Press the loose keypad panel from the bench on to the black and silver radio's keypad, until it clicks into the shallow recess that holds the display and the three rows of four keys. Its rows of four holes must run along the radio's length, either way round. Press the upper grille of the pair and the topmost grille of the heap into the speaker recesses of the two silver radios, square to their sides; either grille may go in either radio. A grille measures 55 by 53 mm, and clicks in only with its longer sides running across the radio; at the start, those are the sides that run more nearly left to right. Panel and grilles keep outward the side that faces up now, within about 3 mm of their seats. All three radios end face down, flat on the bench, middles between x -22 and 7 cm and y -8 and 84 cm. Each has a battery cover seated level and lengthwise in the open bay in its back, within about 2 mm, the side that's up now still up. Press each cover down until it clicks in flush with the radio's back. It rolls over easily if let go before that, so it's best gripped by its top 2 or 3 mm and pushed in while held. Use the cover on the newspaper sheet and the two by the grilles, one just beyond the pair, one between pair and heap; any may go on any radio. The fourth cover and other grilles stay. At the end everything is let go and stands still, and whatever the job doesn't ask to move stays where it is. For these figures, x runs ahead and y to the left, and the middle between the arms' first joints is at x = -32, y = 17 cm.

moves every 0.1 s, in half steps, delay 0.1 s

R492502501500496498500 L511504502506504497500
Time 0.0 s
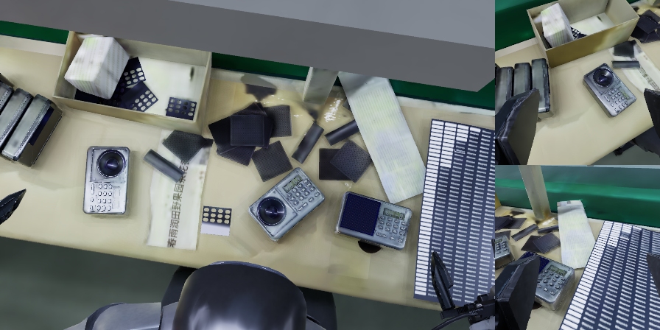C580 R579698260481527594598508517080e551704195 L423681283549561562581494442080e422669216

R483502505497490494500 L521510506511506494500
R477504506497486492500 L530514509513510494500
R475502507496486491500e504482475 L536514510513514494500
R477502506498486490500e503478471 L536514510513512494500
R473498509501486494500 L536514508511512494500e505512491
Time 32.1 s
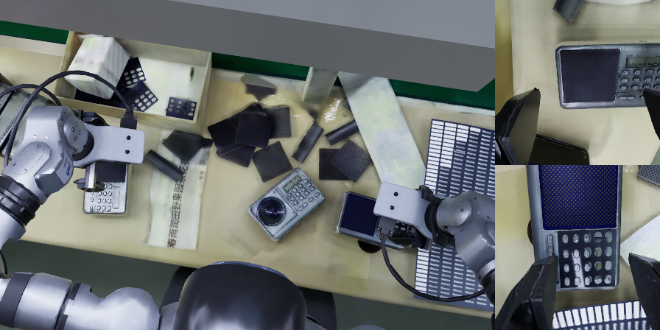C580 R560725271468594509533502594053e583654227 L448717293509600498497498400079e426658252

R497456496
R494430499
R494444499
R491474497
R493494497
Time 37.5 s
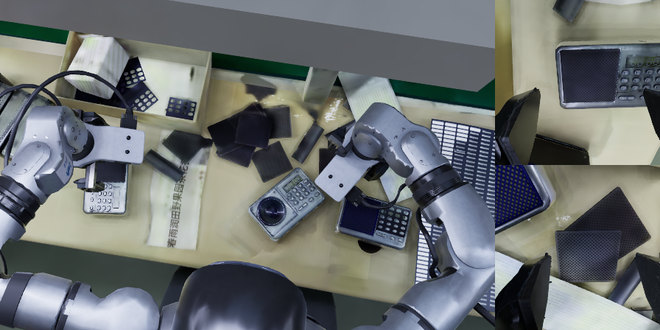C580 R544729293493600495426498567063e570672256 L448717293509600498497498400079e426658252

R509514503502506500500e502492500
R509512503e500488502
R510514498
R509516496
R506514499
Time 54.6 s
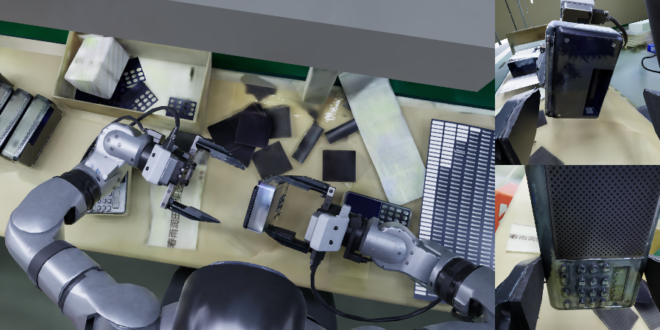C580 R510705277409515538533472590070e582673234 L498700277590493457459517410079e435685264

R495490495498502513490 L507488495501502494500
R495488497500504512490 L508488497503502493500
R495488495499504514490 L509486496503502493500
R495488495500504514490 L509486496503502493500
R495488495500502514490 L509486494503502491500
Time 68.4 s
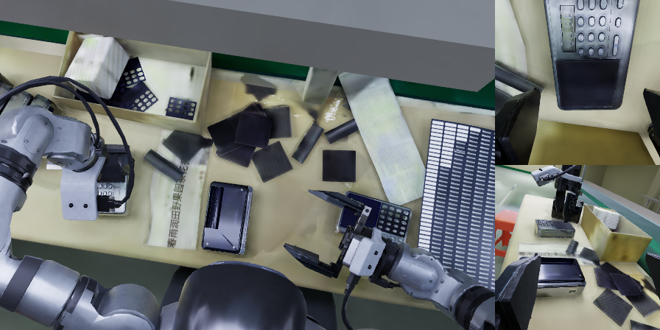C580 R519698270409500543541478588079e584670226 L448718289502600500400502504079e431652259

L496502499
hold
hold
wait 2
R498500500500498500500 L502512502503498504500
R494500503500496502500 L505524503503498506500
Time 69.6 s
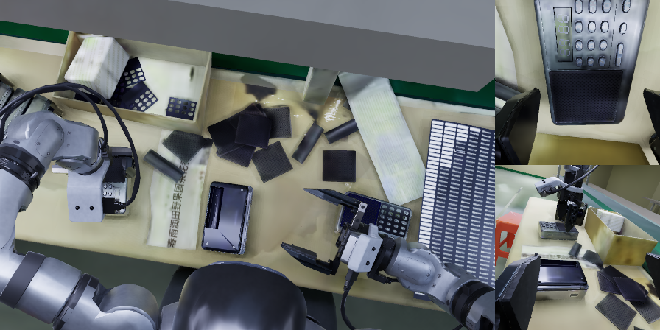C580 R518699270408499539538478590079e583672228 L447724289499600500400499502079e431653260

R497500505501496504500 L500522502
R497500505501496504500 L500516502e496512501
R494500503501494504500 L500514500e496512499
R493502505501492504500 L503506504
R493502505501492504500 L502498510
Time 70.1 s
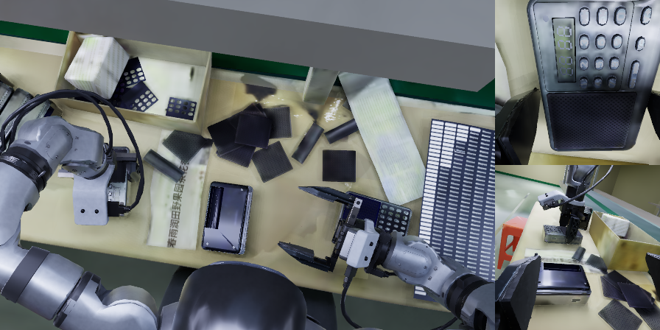C580 R516699271406496534534479591079e583674230 L448729288500600499400500502079e431655262

R493502507500492502500 L501498506504500501479
R493502507502492502500 L501498504502500502479
R493504507503492504500 L502490502502500500488
R493504505501492504500 L500482500502500500488
R495502505501494504500 L502472500502500498488
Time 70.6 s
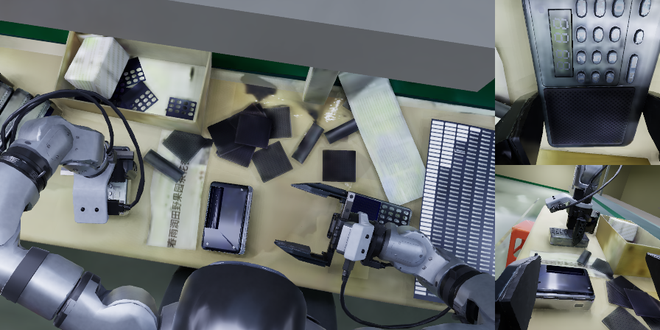C580 R514700271404494528529479594079e582677233 L447728289498600501400498502070e431655261

R495502507500494502500 L504468497
R495502507502494502500 L504468499
R495500507502494502500 L509470496499494492490
R497500505 L517470495498488486490
R495500505500496502500 L523470494499486482490
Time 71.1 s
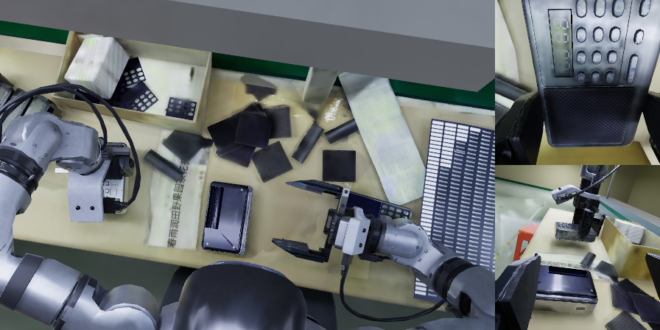C580 R513701272403493524525480595079e580679235 L448722289501600501400501500070e430654259

R497498505 L520478497500490486490
R495498505502496502500 L523486494498490486490
R497500505502496502500 L531492490493490483490
R495500505502494502500 L539494491492486479490
R497498507 L535494492493486483490
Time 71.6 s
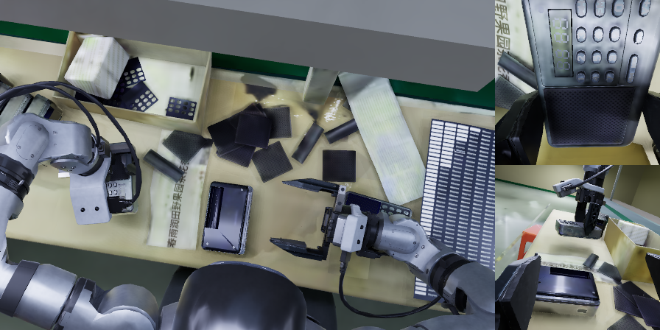C580 R512702272403492521522481596079e580680236 L452719288511599499401511491070e429654257

R495498507502496502500 L535496494493486483490
R495498505500496502500 L537498491491486481490
R495500505500494502500 L539498491490486479490
R497498505 L537498491491488481490
R495500507 L537498493491486481490
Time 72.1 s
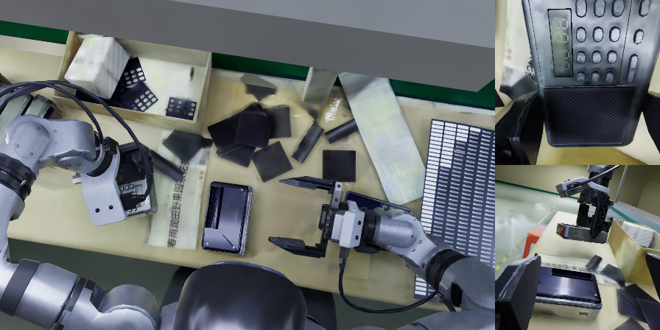C580 R511702273402492518519481596079e579681238 L459719287523597496405522479070e429654257

R495498507502496502500 L539498491490486479490
R493498507502494502500 L541498493488484478490
R495498507 L533496494491488481490
R495498505502496502500 L535496494491488481490
R493498505500496502500 L535494494490486479490
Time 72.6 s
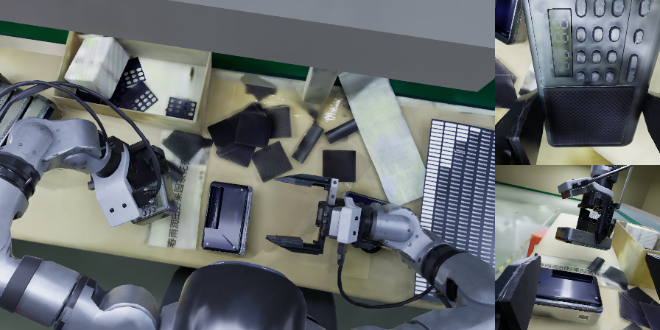C580 R510702273401491515516482597079e578682239 L465719285536593492411531468070e430655258

R493498507500494502500 L539496493486484476490
R493498507500494502500 L543494492485484474490
R491498508502494500500 L543492492485482472490
R493498507 L536490496488482476490
R491498508500494500500 L538488495485482474490
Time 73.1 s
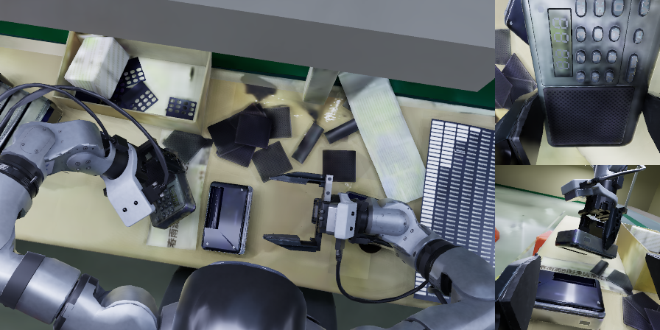C580 R508702274401490511512482598079e576683241 L472719284551585488421541454070e430656259

R491496508500494502500 L540486495483480473490
R491496508 L532488496486484476490
R493496507500494502500 L532484496485482474490
R491494508500492502500 L533482494485482470490e493516497
R494494509 L529482493488486476490e493514495
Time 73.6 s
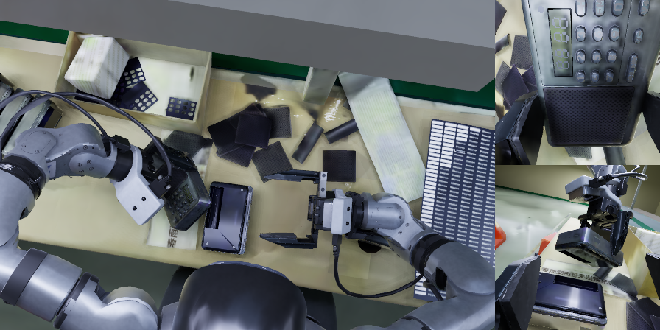C580 R507702274401489506508483598079e575684243 L478718282565575487435546440070e430657260

R491492508502496500500 L532474498489484472490
R489492508502494500500 L536468500488482468490
R491492506 L528476495487486474490
R491490506500494502500 L527474493487486474490
R491490508502494502500 L527472491483484471490
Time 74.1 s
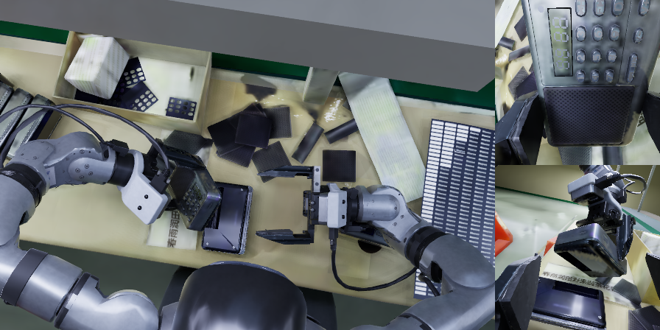C580 R505701275401488502504484599079e574684245 L483715282578562489451549428070e429660260

R491490508 L523478492486486476490
R493490507502496502500 L521476492486486476490
R493488507502496502500 L521474492485486474490
R491486508502494502500 L519474491485486474490
R491486508502494502500 L517474493487486474490
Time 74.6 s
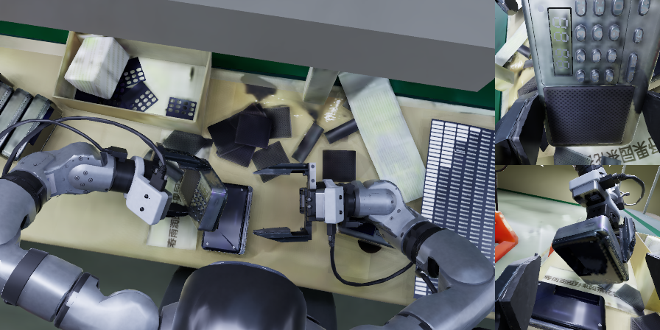C580 R503700275401488498500484599079e573684246 L487712280587548492466547418070e429661260

R491486508504496501500 L517474491487486474490
R494486509505496503500 L515474491486486476490
R493486507505496503500 L513476494488490480490
R495486509 L511478496489490482490
R495488507 L511480494489490482490
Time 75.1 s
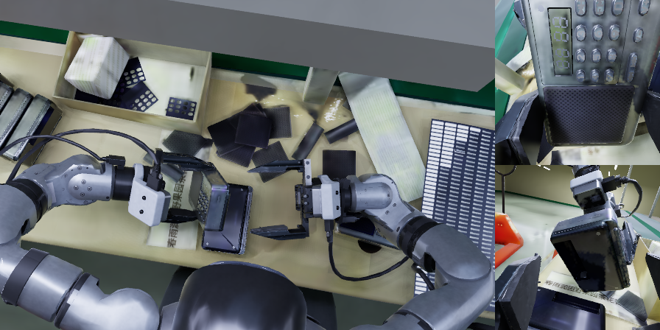C580 R502699275401486494497484599079e572684248 L489709279593536496480543412070e429662259

R493486507504498501500 L511478494488490480490
R493486505505496503500 L511478492490492479490
R493486505505496503500 L509480494491492481490
R495488507505496503500 L509480494491492481490
R495488509507498503500 L511480494489490482490
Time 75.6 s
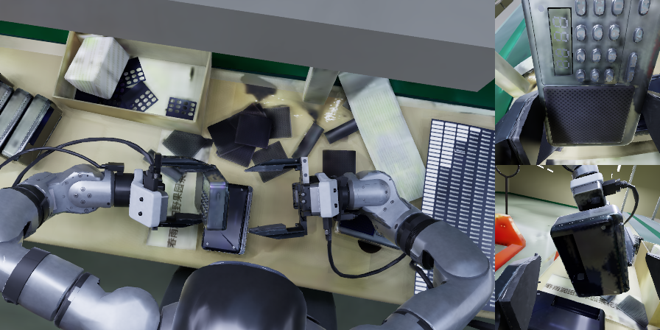C580 R501698275401486492495483598079e571684249 L491707278597526501490538408070e429664259

R494488509507498503500 L511480492488490480490
R494486509507498503500 L509480494488490480490
R495486509507498503500 L507482495491494483490
R495488509507498503500 L509480496488492480490
R494490509507498503500 L509480496486488476490
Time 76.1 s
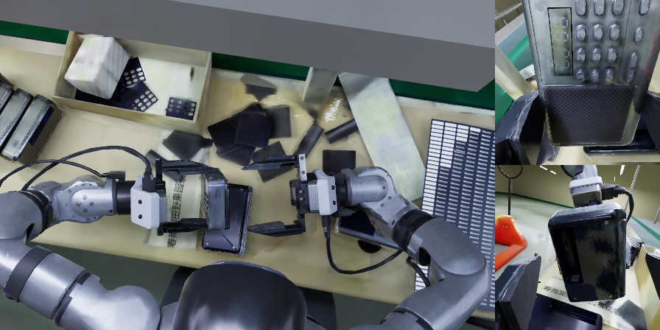C580 R500697276402485490493482598079e571684250 L492705277599516505500532405070e429666260

R492488510507496503500 L509480496483488475490
R493488507507498503500 L506480499491492481490
R497490509507500503500 L504484499496496489490
R499490506 L500488502499496494490
R499492506 L500490498
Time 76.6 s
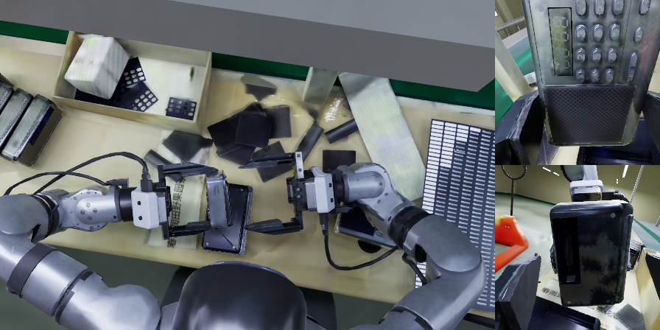C580 R499696276402484488492480598079e569685251 L494704277599506510509524403070e429668261

R499492504 L501490496
R499492504 L501492496
R498494502 L501494496
L500496498
L500496498
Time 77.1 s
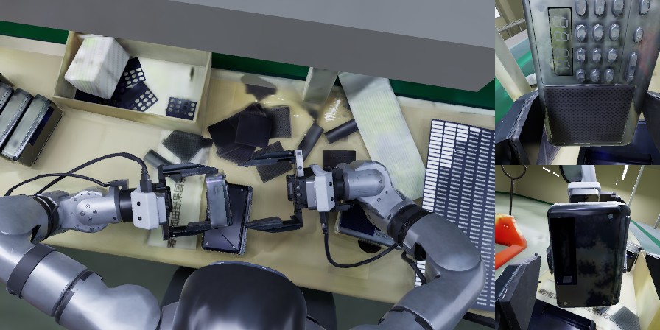C580 R499695277402484488492478597079e569685251 L494703277599505511510524403070e429668261

hold
hold
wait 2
R491502497498498502500
R485504497497496505500
R485506497495496505500
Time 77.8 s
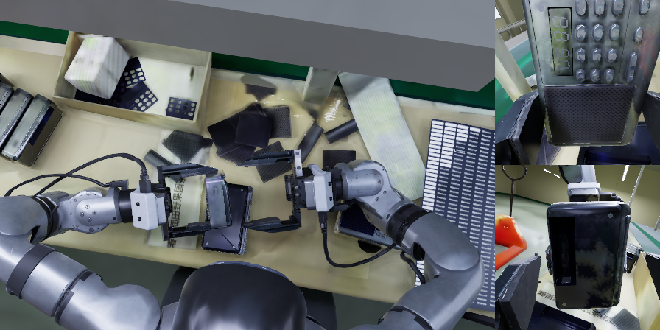C580 R498695276402482487491478597079e569685251 L494703277599504511510524403070e429668261

R487508498495498505500
R492506499495500505500
R492504499
R492502499
R490502500
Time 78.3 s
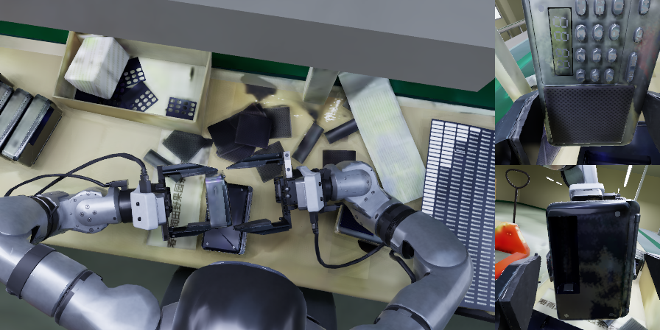C580 R495696276403479486490480597079e566688252 L494703277599504511510524403070e429668261

R489504498
R487502496
R487504496
R487502496
R489504494
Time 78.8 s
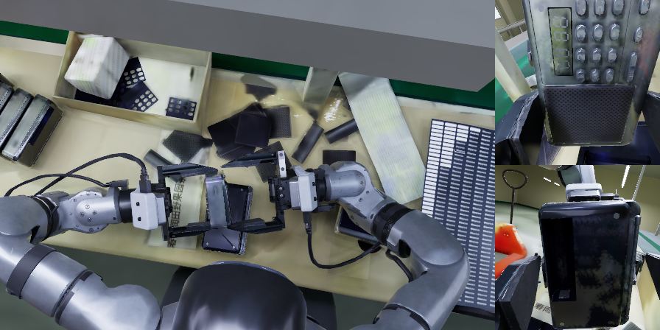C580 R493695276403478487491480598079e565688253 L494703277599504511510524403070e429668261

R489502494
R489504494
R487504494
R487504496
R491504495
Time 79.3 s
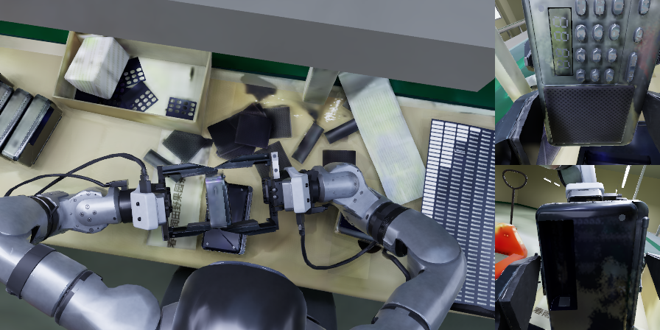C580 R491695276403478487491480598079e564688253 L494703277599504511510524403070e429668261

R495504497498498498479
R497504496498498498479
R498502498498498498488
R498502498498498498488
R500502498498498498488
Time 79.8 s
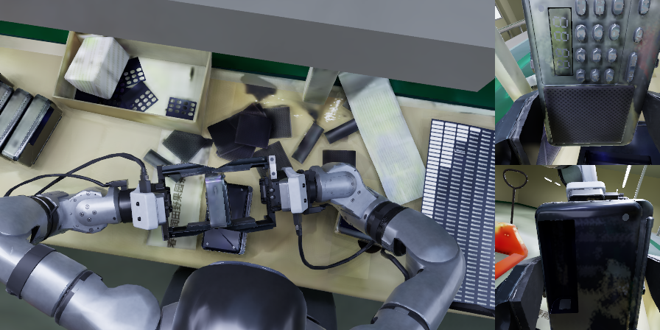C580 R490695275403478487491480598070e564688253 L494702277599504511510524403070e429668261

hold
hold
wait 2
L500500500502502500514
L500500500502502500510
L500500502502500500507
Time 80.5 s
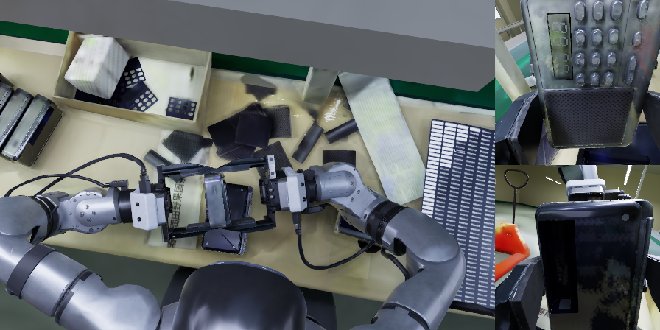C580 R490696275403480486490482598070e564688254 L494702276599504511509524403075e429668261

R500494502
R500494502
R500496502 L498504502
R504498501 L488504500
R508500501 L475502498
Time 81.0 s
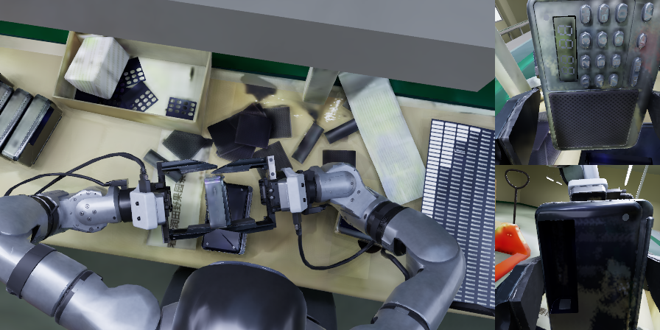C580 R490696275403479486490481598070e564688253 L494702277599504511510524403079e429668261

R513502502 L467498496
R515502503 L464500494
R515502503500504500490 L463500498
R511502504 L475500498
R512504498505502493490 L477492498e488496480
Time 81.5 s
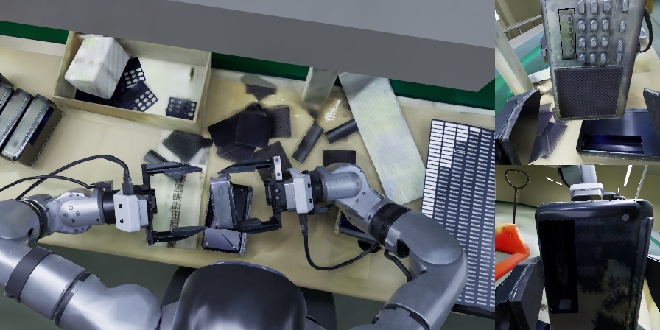C580 R492696275403479487491481598070e565688253 L488702276599504510509525403079e428668259

R511508494510498488490 L475486494e485492472
R514512489513498483490 L473476497
R512516488513498481490 L477472496
R510512490510498486490 L483480495
R512514488511496482490 L489492498
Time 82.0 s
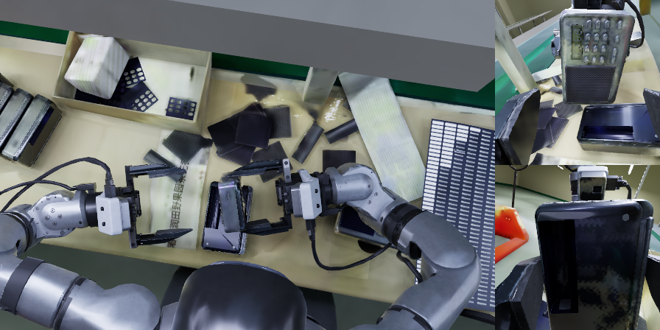C580 R495698274402489486489475596070e568685252 L482700275599504510509525404079e426666255

R518516487512496478490 L496498499
R522518486514496475490
R519520482514494473490
R521522482515492471490
R520520484514492473490
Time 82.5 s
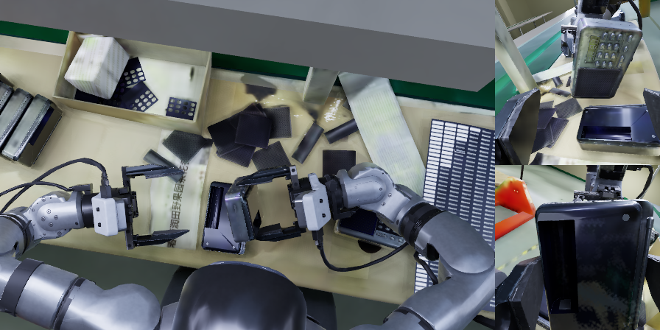C580 R499701271402506482481467593070e572679250 L482699274599504510509524403079e426666254

R517520483513492471490
R520524484512492467490
R518520487509494472490 Le496502489
R514524485509490472490 Le494502489
R516526487512490467490 L503496504
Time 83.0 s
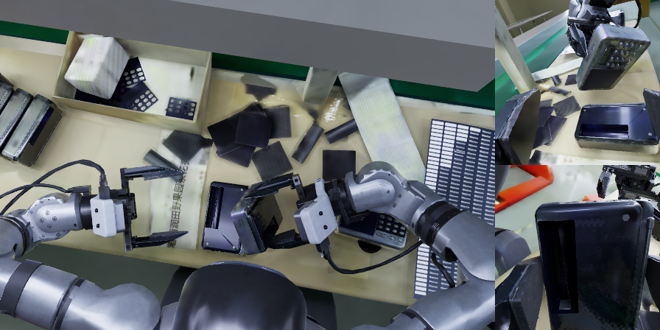C580 R503705268407528478468463587070e575672249 L481699274599504511510523403079e425666253

R515522491510492474490 L505494503
R514524489509492472490
R514528489511490468490
R518532489513486461490
R518536489513486459490
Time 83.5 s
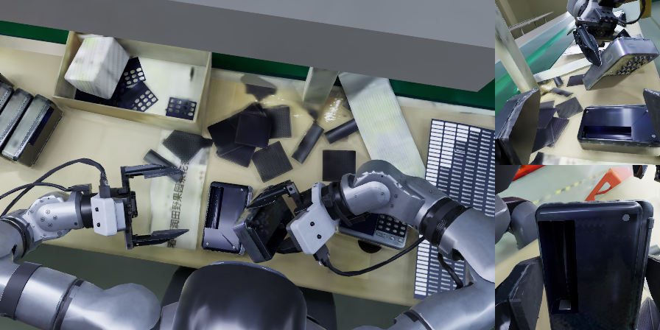C580 R506710265417550474453463580070e576666250 L482699275599504511510524403079e425666253

R519536491515486457490
R521536492515486457490
R523534494515486457490
R523534494513486457490
R526532495513486457490
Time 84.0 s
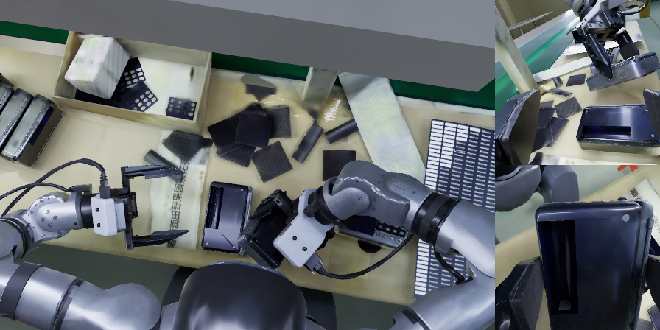C580 R509716263440575472433472569070e574661252 L482699274599504511509524403079e425666253

R528530497513486459490
R522522500511492472490
R522518500510494474490
R523518502511494472490
R521518502511494472490
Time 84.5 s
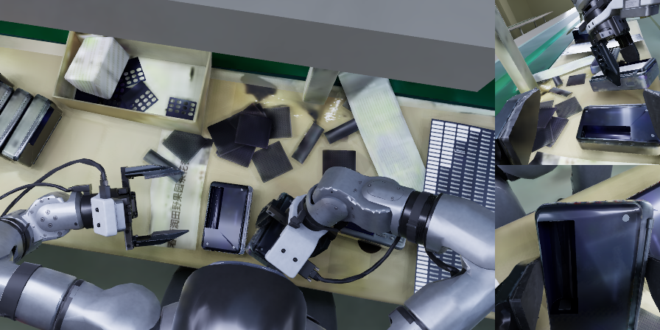C580 R513721261461588474421483559070e571658256 L482699274599504511509524403079e425666252

R521518502511494472490 Le496502489
R523516504512496474490 Le496504489
R521516504512494474490 L501496504
R519512505508498478490 L503490506
R513512504505500485490
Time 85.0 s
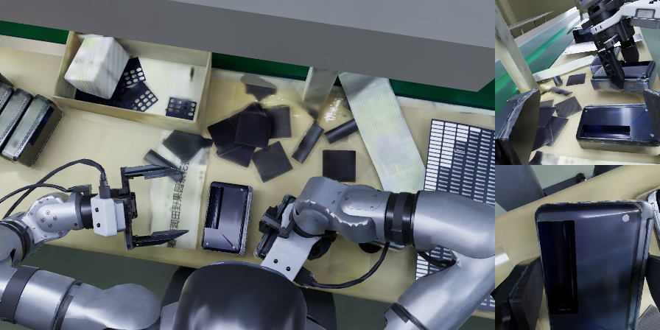C580 R516724260479595479415493553070e567656259 L482699275599504511510524403079e424667251

R511514506504502489490
R509514506505502491490
R508514509505502493490
R507514507505502493490
R507516507503500493490
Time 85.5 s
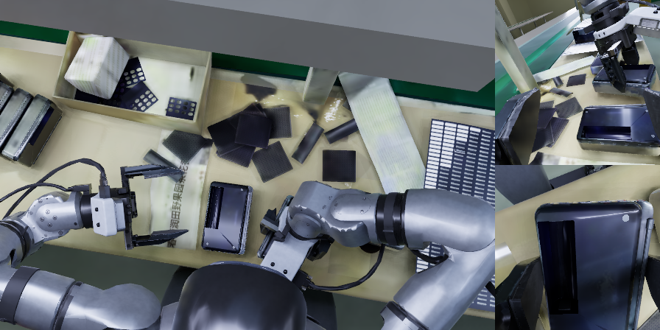C580 R517726260485597480415498552070e565656261 L481699274599504511510524403079e424666251

R507516507503502493490
R507516507503502493490
R508516509505504493490
R510516508505502493490
R510516508505502493490
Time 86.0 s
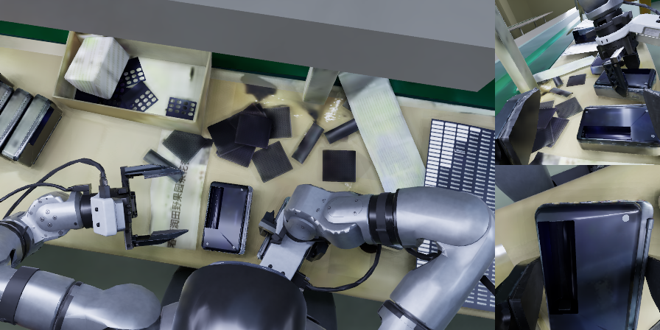C580 R517729260488598481414499551070e563657262 L481699274599504511510524403079e424666251

R507512507505502493490
R505508507503502495490
R507506507
R507504507
R507504507
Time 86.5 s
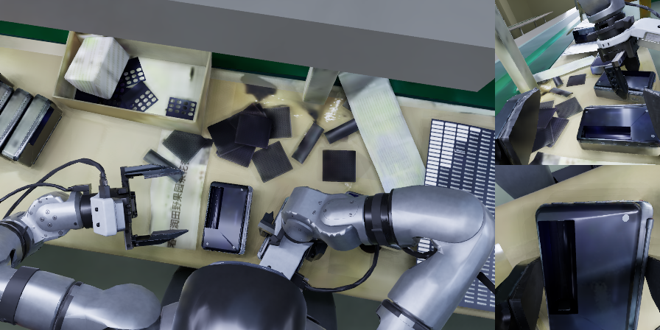C580 R517730260490598482414500550070e562658263 L481699274599504511510524403079e424666251

R507504507
R507504507
R505502505
R505502503
R505502503
R505502503500502498514
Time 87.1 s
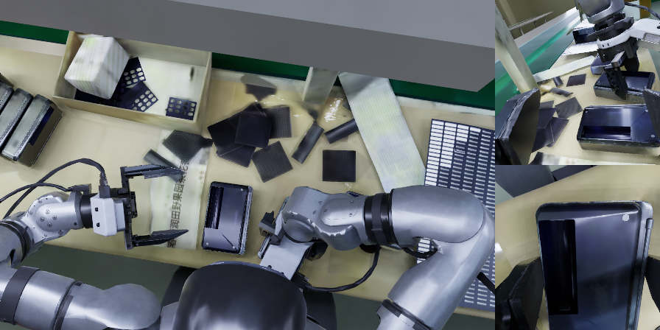C580 R518730260490598483413500550070e562658263 L481699274599504511510524403079e424666251

R504502501500502498510
R500500500500502500508
R497498496
R497498496
R496498499
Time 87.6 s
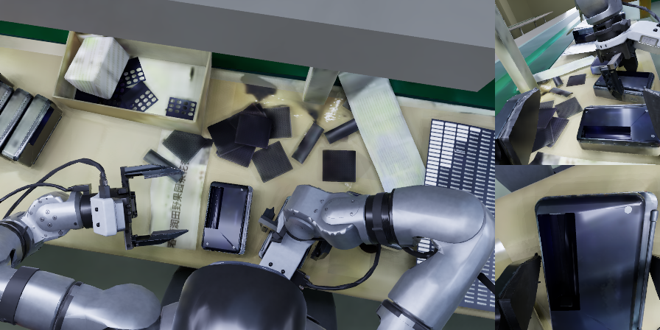C580 R519731261491598484415501552079e563658262 L481699274599504511510524403079e424666251

R496468499
R498436498
R516430499500514498500
R530444499499530496500
R526470499499526496500
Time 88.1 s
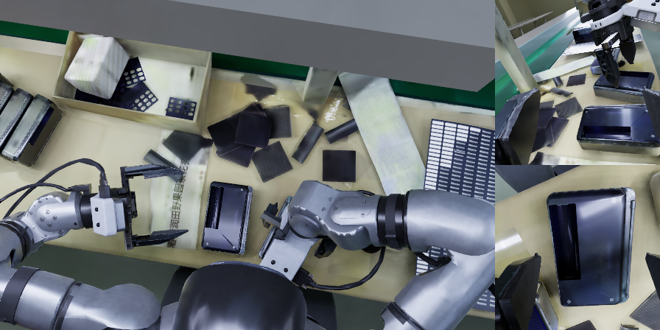C580 R520722262491599486417500556079e565652260 L481699274599504511510524403079e424666251

R512488498498512498500
hold
hold
hold
hold
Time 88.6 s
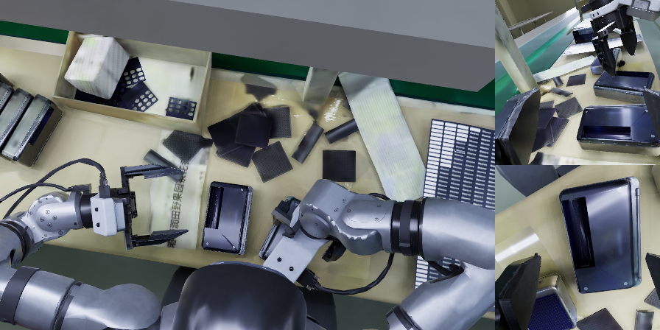C580 R523719262491598485422502562079e568650256 L481699274599504511510524403079e424666251

R503500506500510500500e502498498
R515500518502532500500e508496490
R535502535504564497500e519494478
R559504546505594493500e527492467
R586506548504612489500e530490460
R608506536503618485500e530490454
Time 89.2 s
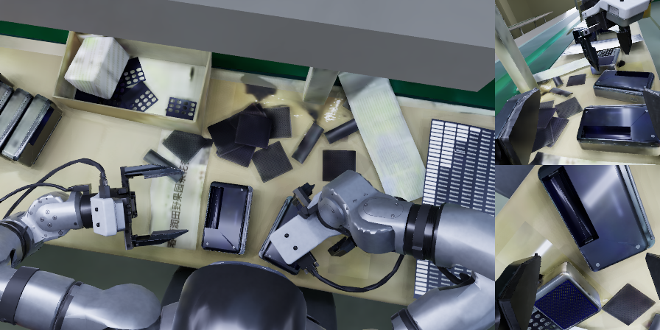C580 R530719268487599492453501588079e571649252 L481699274599504511510524403079e424666251

R621506517500616480500e528492450
R619508495496604478500e523494455
R598506483494582479500e516496465
R569504480493554485500e510498476
R534502488496526491500e504500489
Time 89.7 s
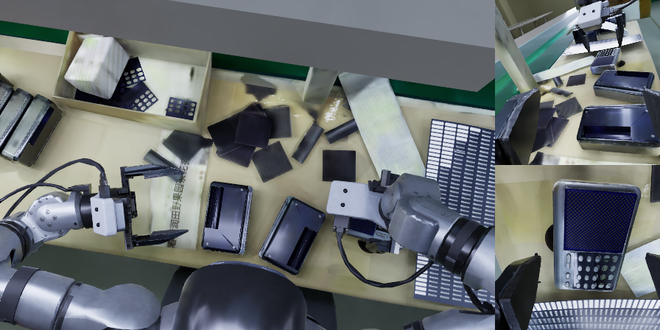C580 R554720270498600498527503596079e577647243 L481699274599504511510524403079e424666251

R515502495499510496500
R506500501
hold
hold
hold
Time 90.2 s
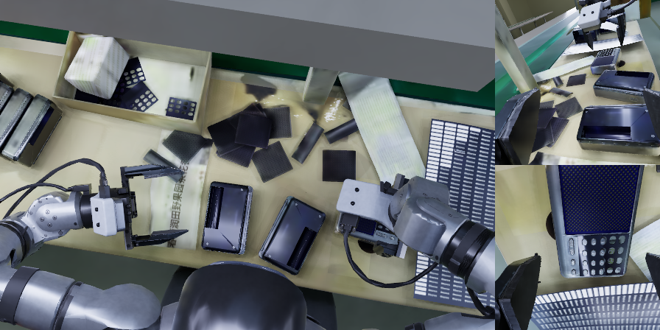C580 R557720269500600497534503594079e577648242 L481699274599504511510524403079e424666251

R503512504 L508498501496502501500
R505524505504498497500 L514496500492502501500
R503522506 L512496500492502501500
R501520504 L512498500490502502500
R503522504 L514500500490502500500
R502530500 L516500501488502500500
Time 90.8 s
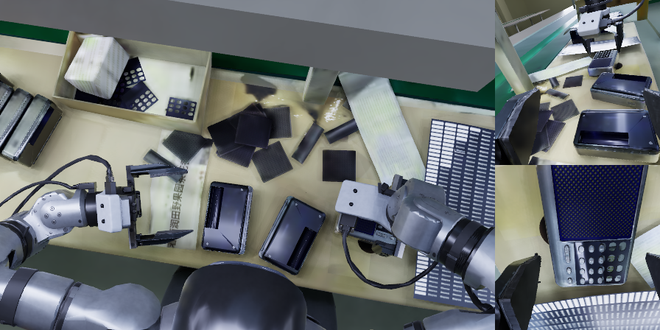C580 R557724269501600498534502594079e577649243 L484698274599505509508520402079e424665251

R502532502 L516502499488502500500
R500522502 L512500500492502499500
R501516504 L512502500492502499500
R502514502 L512502500490504500500
R502512500 L516504499487504498500
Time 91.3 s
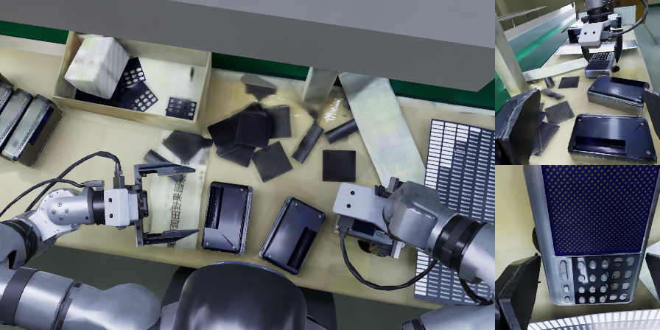C580 R557729269501600498534502594079e577652245 L486698275600506508507513401079e424665251

R502506500 L516504501487504498500
R500502502500500500479 L516506501489504498500
R500502500500500500479 L516506501489506498500
R500494500500500500488 L516504501487506498500
R500486498500498500488 L516504501487504498500
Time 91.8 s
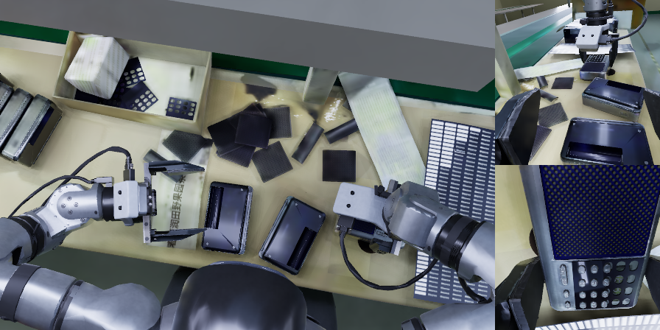C580 R558730269501600498534501594071e577652245 L489699275600506505505505400079e425666253

R500474498500498500488 L514502501489504498500
R500468498 L514502500491504495500
R500468498 L513500502493504497500
R494470501500502510490 L512500500493504497500
R488468502502504520490 L512500500493504497500
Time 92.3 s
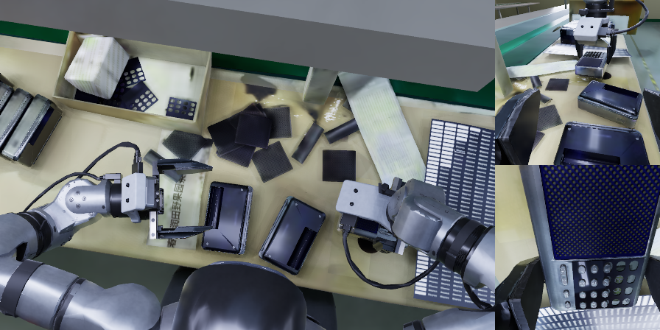C580 R558725269500600498535502594071e578650242 L491700276600504503503498400079e426667254

R485468507503506526490 L514498500493504495500
R478472512505504530490 L516496499491506495500
R470478513506502532490 L516496499491506497500
R470484513505502530490 L514496500493504497500
R467484510504502532490 L514496500493504497500
